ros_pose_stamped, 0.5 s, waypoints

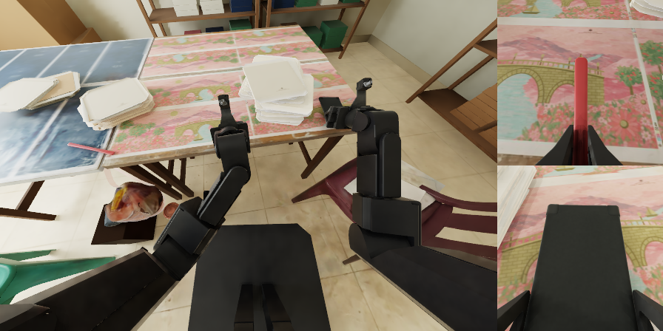R 620 -306 42, 82 0 -57, 0 -100 -1, 79. L 547 86 58, 83 16 -54, 18 -98 0, 11. Base. Camera 218 24 405, 48 0 -88, -2 -100 -1
right_pose: {position: {x: 0.6199, y: -0.3061, z: 0.0418}, orientation: {x: -0.886, y: 0.002, z: -0.463, w: 0.002}}
right_gripper: {position: 0.0789}
left_pose: {position: {x: 0.5473, y: 0.0857, z: 0.0576}, orientation: {x: -0.873, y: -0.081, z: -0.480, w: 0.045}}
left_gripper: {position: 0.0108}
base: {forward: 0.0000, left: 0.0000, turn_left: 0.000}

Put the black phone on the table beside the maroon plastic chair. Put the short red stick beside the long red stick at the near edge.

right_pose: {position: {x: 0.6240, y: -0.3104, z: 0.0438}, orientation: {x: -0.885, y: 0.001, z: -0.465, w: 0.002}}
right_gripper: {position: 0.0636}
left_pose: {position: {x: 0.5370, y: 0.1476, z: 0.0609}, orientation: {x: -0.870, y: -0.124, z: -0.473, w: 0.068}}
left_gripper: {position: 0.0000}
